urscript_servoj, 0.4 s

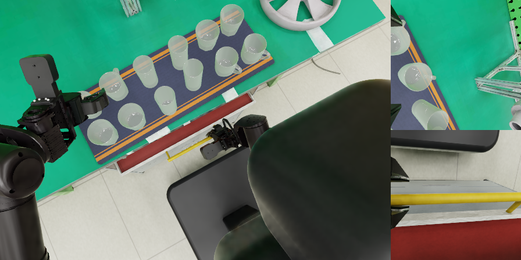R joints -10 -13 67 -54 24 18 13, 278 -37 -233, 28 32 -91, 95 1 30, 31. L joints -14 48 -6 -120 74 74 21, 488 258 205, 63 -26 -73, -38 -93 0, 100. Camera 156 105 828, 17 -9 -98, -47 -89 0
servoj([-0.1781, -0.2236, 1.1667, -0.9405, 0.4188, 0.3223, 0.2305]) # right
rq_move(180) # right
servoj([-0.2456, 0.8361, -0.1039, -2.0887, 1.2845, 1.2865, 0.3691]) # left
rq_move(15) # left

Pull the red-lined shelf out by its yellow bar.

servoj([-0.0792, -0.3099, 1.2133, -1.1191, 0.4025, 0.4142, 0.2464]) # right
rq_move(182) # right
servoj([-0.3754, 0.7715, -0.2547, -2.0263, 1.3912, 1.3087, 0.5449]) # left
rq_move(31) # left
